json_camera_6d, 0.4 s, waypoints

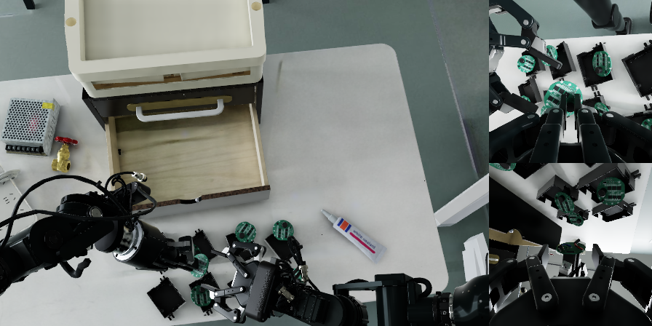R -62 200 912, -78 -14 61, -30 94 -17, 61. L -102 191 919, 56 40 72, -82 35 45, 11. Camera 1048, 0 -32 -95
{"right": {"position": [-0.062, 0.200, 0.912], "rotation": [0.547, 0.313, 0.776, -0.298, 0.940, -0.168], "gripper": 0.061}, "left": {"position": [-0.102, 0.191, 0.919], "rotation": [0.073, 0.849, -0.524, -0.823, 0.348, 0.449], "gripper": 0.011}}

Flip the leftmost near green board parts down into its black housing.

{"right": {"position": [-0.081, 0.197, 0.926], "rotation": [0.545, 0.313, 0.778, -0.297, 0.939, -0.170], "gripper": 0.062}, "left": {"position": [-0.102, 0.191, 0.919], "rotation": [0.073, 0.849, -0.524, -0.824, 0.347, 0.448], "gripper": 0.003}}
